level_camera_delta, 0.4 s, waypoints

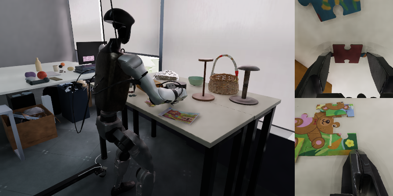R 124 389 1045, -32 54 78, 91 -4 40, 0. L -128 383 1262, 1 97 25, -100 2 -4, 54. Camera 400, 0 33 94, 100 0 0

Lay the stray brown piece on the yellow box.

R500500500500500500500 L501505495500501500499
